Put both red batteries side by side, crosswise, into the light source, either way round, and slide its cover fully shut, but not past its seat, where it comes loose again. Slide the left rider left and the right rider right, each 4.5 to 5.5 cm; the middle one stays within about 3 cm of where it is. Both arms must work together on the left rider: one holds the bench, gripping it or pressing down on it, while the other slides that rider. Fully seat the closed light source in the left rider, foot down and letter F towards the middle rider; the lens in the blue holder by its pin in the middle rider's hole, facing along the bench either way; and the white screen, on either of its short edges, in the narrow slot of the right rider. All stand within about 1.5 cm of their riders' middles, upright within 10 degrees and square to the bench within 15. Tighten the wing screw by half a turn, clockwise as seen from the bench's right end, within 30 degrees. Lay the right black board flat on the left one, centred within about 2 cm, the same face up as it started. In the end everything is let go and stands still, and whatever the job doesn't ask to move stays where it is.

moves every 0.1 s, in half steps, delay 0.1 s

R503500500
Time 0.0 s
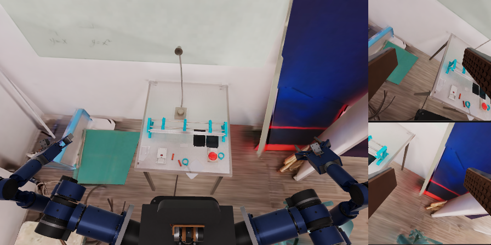C560 R632717356503561579588461527075 L375717360502562579587461528075

R513496503500504500500 L502496501
R521492506500510500500 L502496501
R531488509497512500500
R538484513498514499500
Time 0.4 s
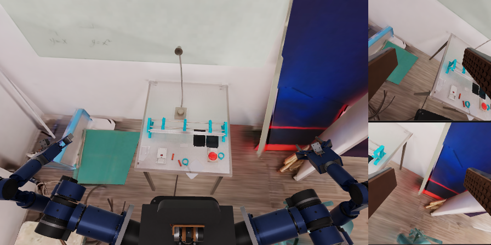C560 R635716356506562579589461524075 L375717360502562579587461528075

R543480514500518497500
R543476517498520499500
R545470523498520496500
R543464527499520494500
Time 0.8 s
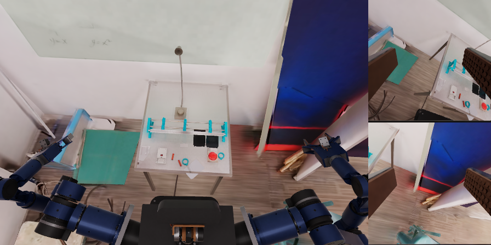C560 R643711359517562577591460512075 L375717360502562579587461528075

R538464533499522494500
R530460542502522494500
R521460550503520493500
R508464557503516493500
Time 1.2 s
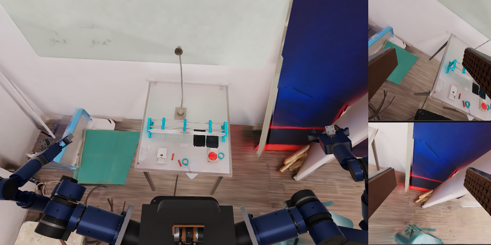C560 R650703367531560574590457497075 L375717360502562579587461528075

R493470566502514494500
R477478574502512494500
R462490582504508495500
R446508587502506497500
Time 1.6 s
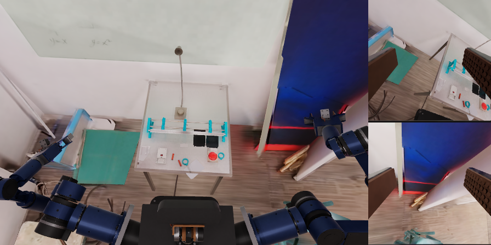C560 R648697381541556572588455485075 L375717360502562579587461528075

R432528589503504500500
R412544591
R400566587500496503500
R388588579498494506500
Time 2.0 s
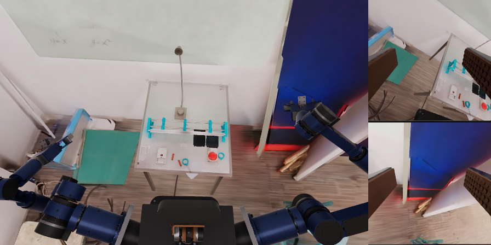C560 R632703400542554572588456481075 L375717360502562579587461528075

R385608567495496509500
R375628554493494512500
R372640536492492514500
R368654518490494515500
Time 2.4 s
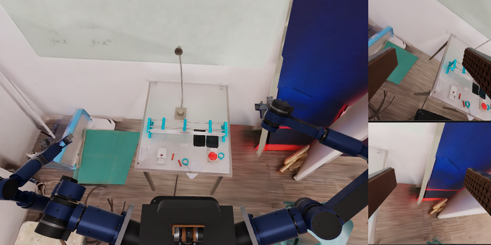C560 R607727414535560572592464486075 L375717360502562579587461528075

R368662499488494518500
R368664479485494519500
R378656464484498520500
R382654449484498520500
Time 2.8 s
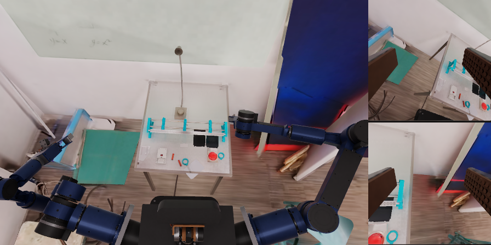C560 R579760412523570568597476491075 L375717360502562579587461528075

R391640438483498518500
R398630432483498518500
R410614430486500517500
R422600430486500514500
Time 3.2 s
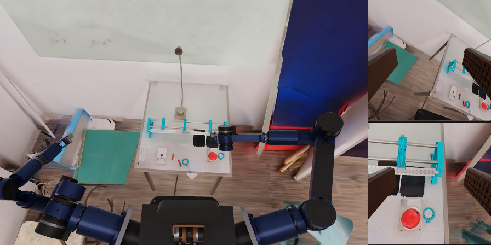C560 R557788399512579560599490493075 L375717360502562579587461528075

R435580438487500513500
R450560450490502510500
R463544463492502507500
R478526480496502505500
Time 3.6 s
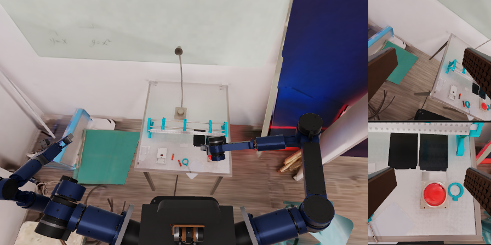C560 R545803387506585553600497493075 L375717360502562579587461528075

R492512494
R498504499
hold
R500502503
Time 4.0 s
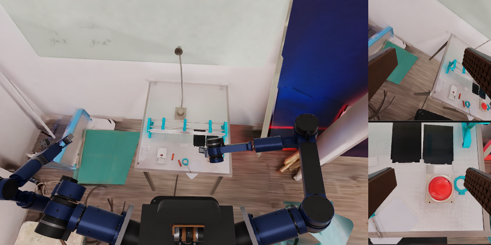C560 R543805385505585552600499493075 L375717360502562579587461528075

R499502504
R498504503
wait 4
R502508514503500500500
R507530552511502499500
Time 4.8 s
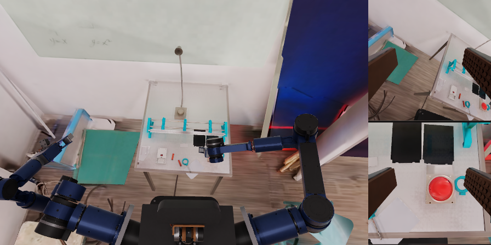C560 R543805386505585552600499493075 L375717360502562579587461528075

R518556586518504497500
R530574601523502493500
R543580591523502487500
R539570567520502488500
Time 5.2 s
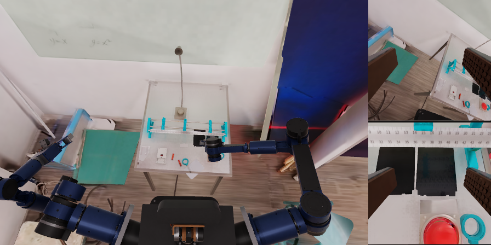C560 R547817406509576565599496491075 L375717360502562579587461528075

R527546537512500492500
R510520510
R500506500
hold
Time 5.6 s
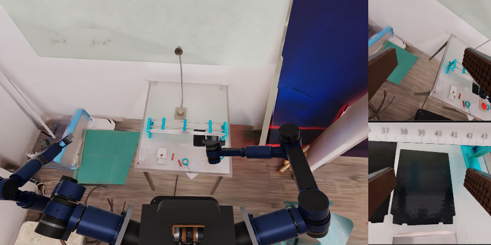C560 R552825412513571570599492489075 L375717360502562579587461528075

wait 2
R500506500
R500516503
R500516503
R500508500
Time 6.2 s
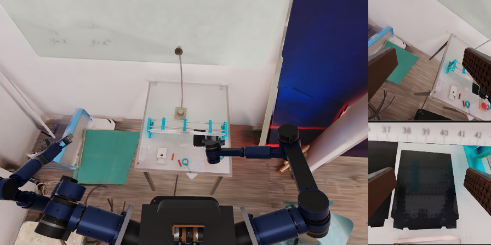C560 R552827413513570570599492490075 L375717360502562579587461528075

hold
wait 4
R500502500
R500504500
hold
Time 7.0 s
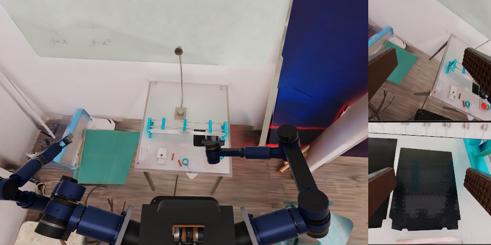C560 R552828413513570570599492490075 L375717360502562579587461528075

R500504500
hold
hold
R500502500
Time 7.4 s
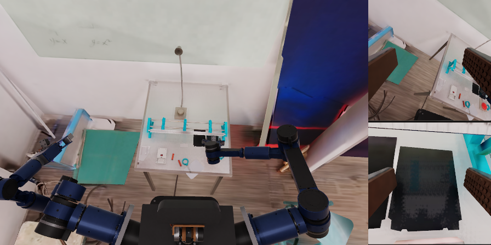C560 R552828413513570570599492490075 L375717360502562579587461528075

R500504500
hold
R500504500
hold
R500502500
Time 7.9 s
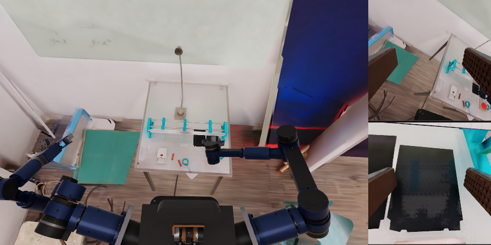C560 R552829413513570570599492490075 L375717360502562579587461528075

R502504501
hold
R500504500
R500500500
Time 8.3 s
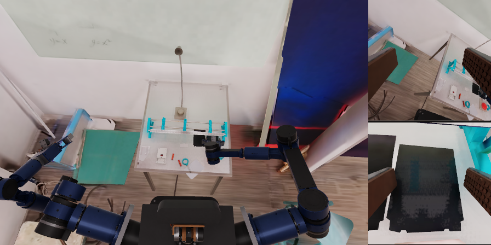C560 R552829414513570570599492490075 L375717360502562579587461528075

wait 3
R503500500
R504500501
R504500501
R506500499
R506500499
R506500499
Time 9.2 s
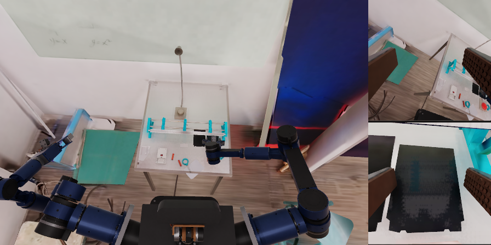C560 R552829414513570570599492490075 L375717360502562579587461528075

R506500499
R506502499
hold
R504500501
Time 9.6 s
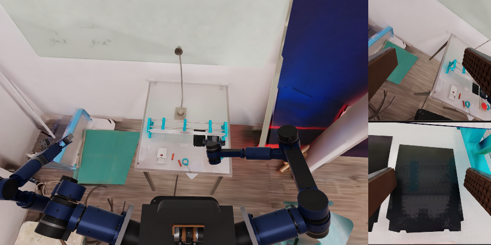C560 R553829414513570570599492490075 L375717360502562579587461528075

R506500499
R506500499
R506500499
R506500499
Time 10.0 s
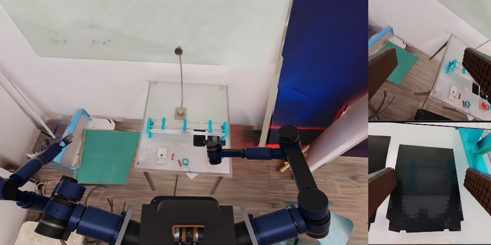C560 R554829414513570570599492490075 L375717360502562579587461528075

hold
hold
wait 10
R498490499
R498480499
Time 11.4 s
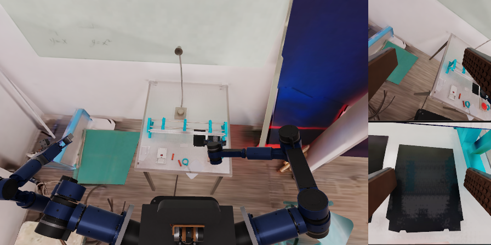C560 R555829413513570570599492490075 L375717360502562579587461528075

R498480496503500510500
R498484493504500521500
R499488492503498525500
R500488490503498528500
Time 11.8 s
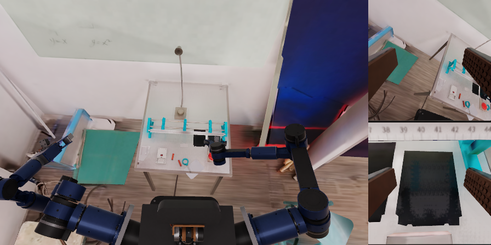C560 R554826412505570571600503491075 L375717360502562579587461528075

R503488490503500528500
R502488488500500528500
R503494493500500516500
R507498501
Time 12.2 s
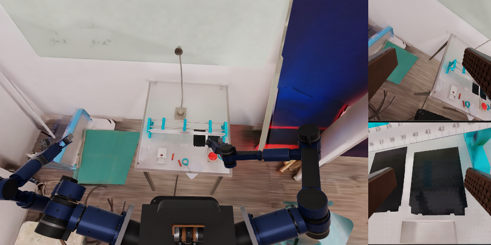C560 R553823410490569572597523492075 L375717360502562579587461528075

hold
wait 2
R500508497
R501524493
R499526492
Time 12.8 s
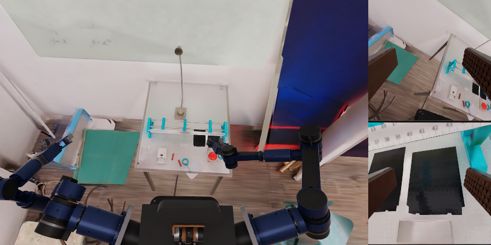C560 R554824409490568572597523492075 L375717360502562579587461528075

R501514496
hold
hold
hold
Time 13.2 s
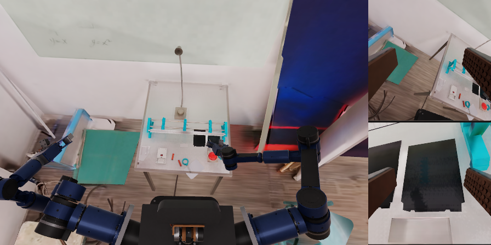C560 R554827408490568572597523492075 L375717360502562579587461528075

hold
R500502500
hold
R498502499
R500504500
hold
R500504500
hold
R500502500
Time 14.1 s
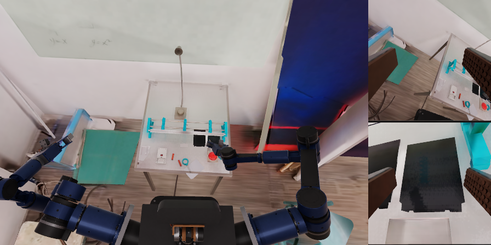C560 R554828408490568572597523492075 L375717360502562579587461528075

R500504500
R500504500
R500500500
hold
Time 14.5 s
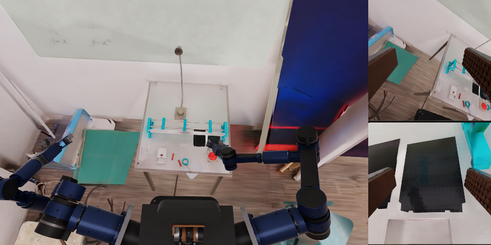C560 R554828408490568572597523492076 L375717360502562579587461528075

R500500500
R500498497
R500496497
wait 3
R497500500
R494500501
R496502502
R498502503
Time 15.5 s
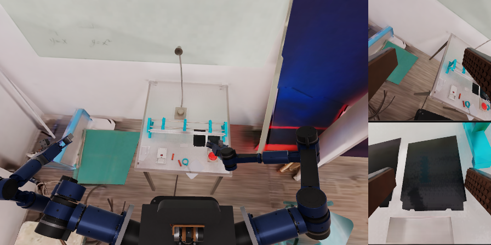C560 R553828408490568572597523492076 L375717360502562579587461528075

R493502502
R494500501
R497502500499500494500
R497504500499500489500
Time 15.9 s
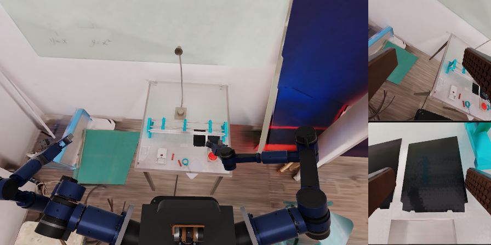C560 R553828409490568572597522492076 L375717360502562579587461528075

R496504499499500489500
R496504499499500489500
R496506499497500488500
R496504499497500490500
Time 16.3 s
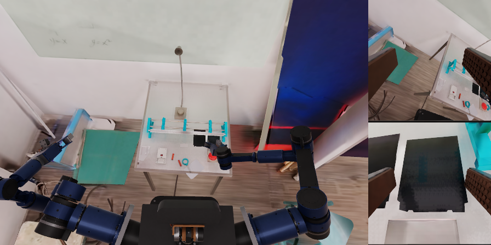C560 R552829409497570572599513492076 L375717360502562579587461528075

R496504502500500490500
R497506500500500487500
R494504498498500493500
R496502499499500494500
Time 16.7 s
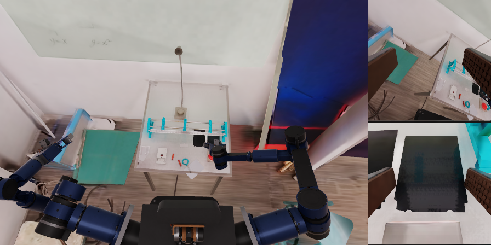C560 R552830409503570571600505492076 L375717360502562579587461528075

R499502502501500493500
R497504500
hold
hold
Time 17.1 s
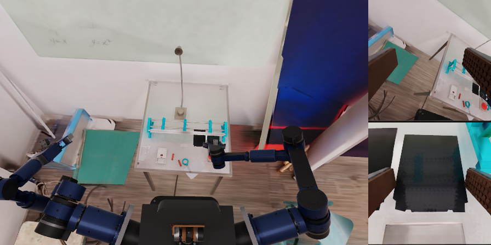C560 R552830409505570571600501491076 L375717360502562579587461528075

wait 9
R500500500500500500495
R500500500500500500495
R500500500500500500495
R500500500500500500506
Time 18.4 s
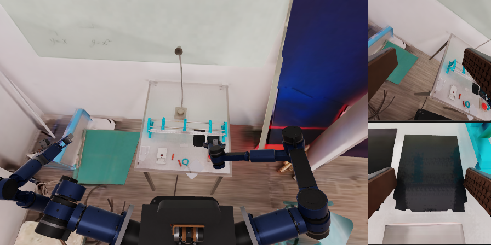C560 R552830409505570571600501491075 L375717360502562579587461528075

hold
hold
hold
hold
hold
R502500501
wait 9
R500488500
R500476500
R500484503
R500496503
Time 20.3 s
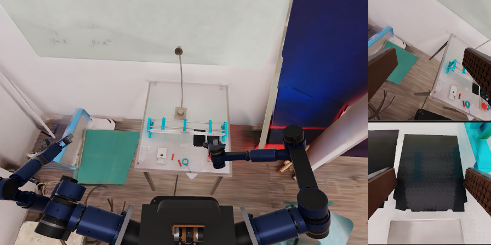C560 R552829409505570571600502491075 L375717360502562579587461528075

hold
hold
R452502505500490500500
R361504514500470500500
R339500509500464500500
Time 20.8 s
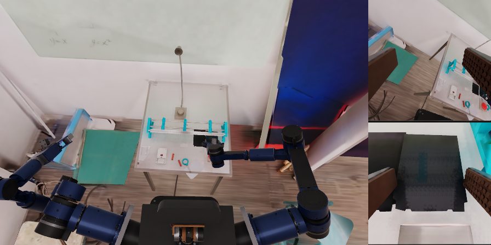C560 R544829410501570571600501497075 L375717360502562579587461528075

R422498504500484500500
R483498499
hold
hold
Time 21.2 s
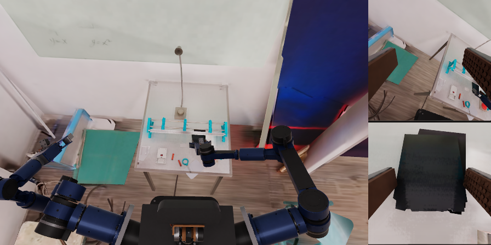C560 R528829411492571570600501510075 L375717360502562579587461528075

hold
R500502500
hold
R500502500
R500504500
R500504500
hold
R500504500
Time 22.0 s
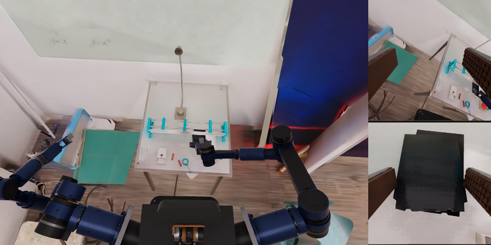C560 R529829411493571571600501509075 L375717360502562579587461528075

R500504500
R498504499
hold
R500504500
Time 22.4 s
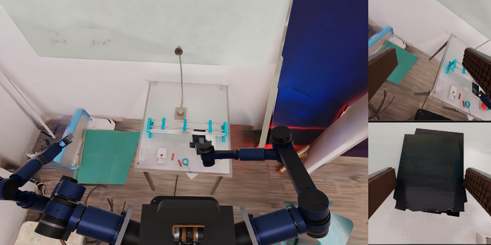C560 R529829411493571571600501509075 L375717360502562579587461528075

hold
R500504500
hold
R500500500
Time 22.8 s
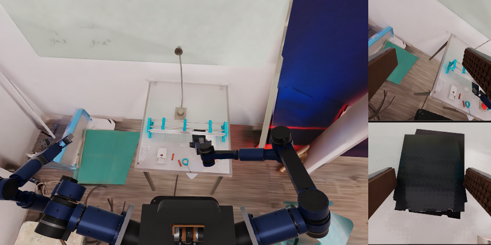C560 R529829412493570571600501509075 L375717360502562579587461528075

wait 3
R500500500500500500514
R500502500
hold
hold
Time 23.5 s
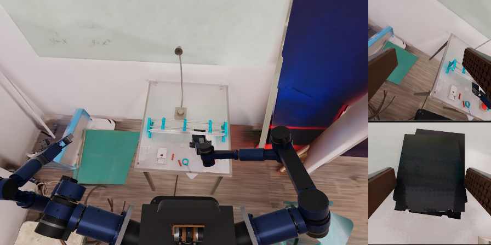C560 R529830412493570571600501509076 L375717360502562579587461528075

hold
R500502503
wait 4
R500502500
hold
R499502502
R500500500
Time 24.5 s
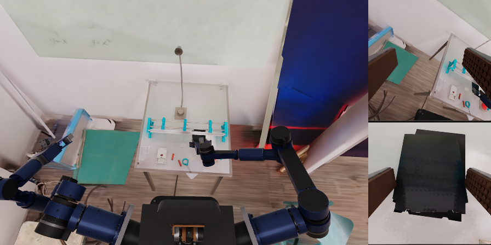C560 R528830413493570571600501509077 L375717360502562579587461528075

R500500500
R499498502
hold
hold
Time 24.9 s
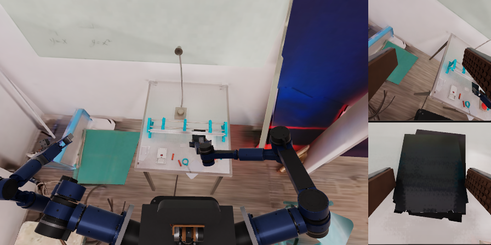C560 R528830413493570571600501509077 L375717360502562579587461528075

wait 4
R501486496
R501474493
R496460479
R498452468
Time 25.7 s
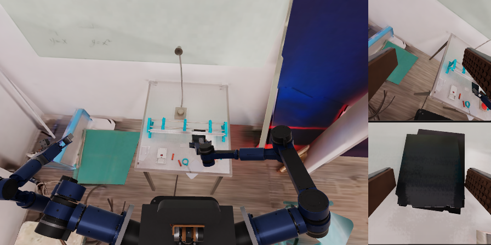C560 R528827410493571570600501509077 L375717360502562579587461528075

R495444455
R497440449
R498464470
R497492495
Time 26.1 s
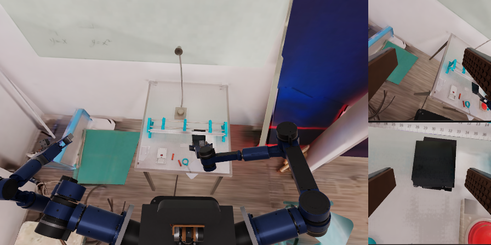C560 R527816401493571570600501509077 L375717360502562579587461528075

hold
hold
hold
hold
R500460500500500500464
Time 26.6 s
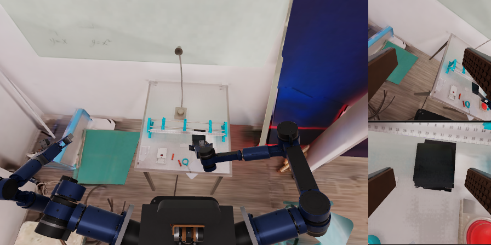C560 R527815401493570571600501509077 L375717360502562579587461528075

R500424500500500500464
R499410502500500500473
R500408503500500500492
R499410504
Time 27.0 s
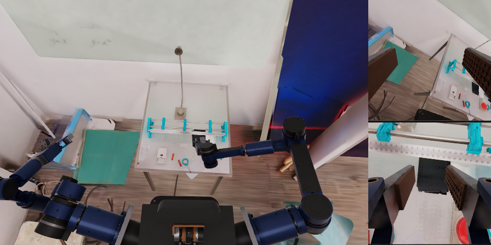C560 R527801400493571570600501509038 L375717360502562579587461528075

R499410504
R499446504
R499486504
hold
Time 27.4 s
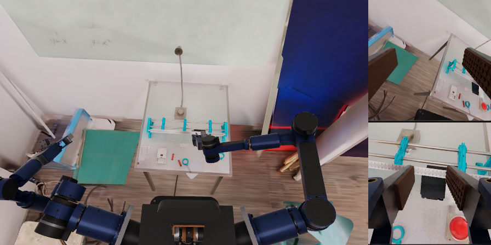C560 R527787401493571570600502509038 L375717360502562579587461528075

hold
R518508509497502498500
R566530532487508494500
R620548555477514494500
R653552568473518496500
